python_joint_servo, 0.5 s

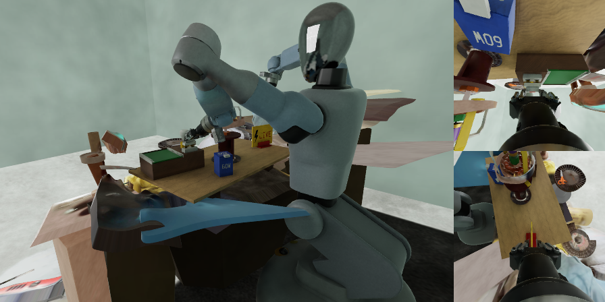R joints -85 -62 23 73 83 4 -74, 504 -382 815, 7 25 -96, 97 -25 0, 25. L joints -83 -42 118 -129 50 10 41, 557 160 763, 85 -15 -50, 17 99 0, 44. Camera -327 901 1052, 63 -72 -29, -75 -66 -1
right.servo_j([-1.491, -1.078, 0.407, 1.271, 1.454, 0.077, -1.291])
right.gripper.move(0.025)
left.servo_j([-1.445, -0.740, 2.052, -2.244, 0.877, 0.178, 0.721])
left.gripper.move(0.044)

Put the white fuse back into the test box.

left.servo_j([-1.409, -0.749, 2.066, -2.245, 0.905, 0.212, 0.725])
left.gripper.move(0.000)
